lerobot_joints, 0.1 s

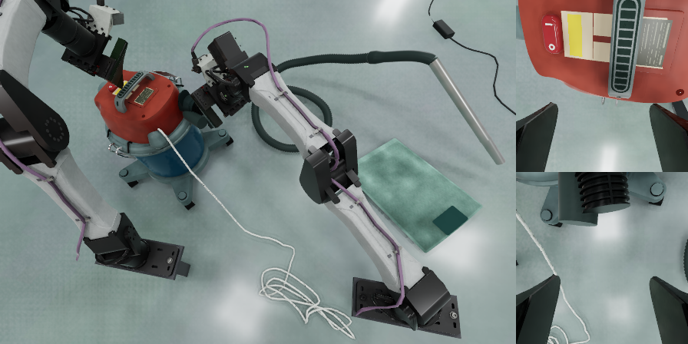R joints 47 164 169 -57 -18 -6, 398 183 391, 18 64 -74, 88 -45 -18, 84. L joints 21 112 113 -71 6 37, 395 462 514, 37 2 -93, -27 -95 -13, 84. Camera -43 -63 1000, 41 16 -90, 18 -98 -9
{"right_j1.pos": 46.6, "right_j2.pos": 164.0, "right_j3.pos": 168.8, "right_j4.pos": -56.7, "right_j5.pos": -18.2, "right_j6.pos": -6.2, "right_grip.pos": 96, "left_j1.pos": 20.7, "left_j2.pos": 112.1, "left_j3.pos": 113.3, "left_j4.pos": -70.5, "left_j5.pos": 6.2, "left_j6.pos": 36.9, "left_grip.pos": 96}

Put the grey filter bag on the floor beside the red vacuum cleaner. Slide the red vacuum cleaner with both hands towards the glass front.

{"right_j1.pos": 46.2, "right_j2.pos": 161.8, "right_j3.pos": 169.8, "right_j4.pos": -56.7, "right_j5.pos": -18.2, "right_j6.pos": -6.8, "right_grip.pos": 97, "left_j1.pos": 19.8, "left_j2.pos": 111.3, "left_j3.pos": 112.9, "left_j4.pos": -72.1, "left_j5.pos": 7.6, "left_j6.pos": 35.9, "left_grip.pos": 97}
